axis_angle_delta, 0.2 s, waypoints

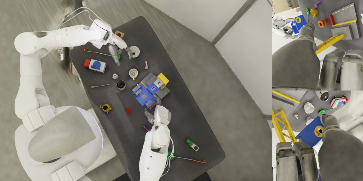R 495 -57 265, -10 47 -88, -97 -23 -1, 60, tips -54 -63 199, -53 -135 198, -23 -77 97, -4 -81 91, 15 -88 82. L 483 245 292, -27 -63 -73, 87 16 -46, 71, tips -53 59 200, -53 144 199, -21 75 100, -1 76 94, 18 83 84. Camera 385 -87 1322, 8 14 -99, 87 -50 0

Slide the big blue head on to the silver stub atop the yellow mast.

right position: 0.7 0.2 0.0; rotation: 0.65 0.59 0.47 0.3; gripper: 1.6; thumb: 0.0 0.1 0.0; index: 0.0 0.1 0.0
left position: 0.0 0.0 0.0; rotation: 0.62 0.35 -0.70 0.5; thumb: 0.0 0.0 0.0; index: 0.0 0.0 0.0
